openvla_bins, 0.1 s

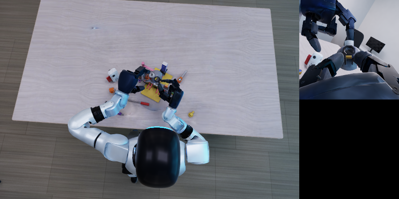R 52 -75 791, -75 -66 3, 61 -71 -35, 16, tips -16 79 126, -15 101 124, -51 51 53. L -17 -88 792, 71 -17 68, 28 -82 -50, 70, tips 9 42 128, 8 123 135, 43 43 56. Camera 996, 0 -23 -97

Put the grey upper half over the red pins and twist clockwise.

128 128 128 128 128 128 0 128 128 128 128 128 128 128 128 128 131 127 127 126 132 123 208 128 128 128 128 128 128 128 128 128
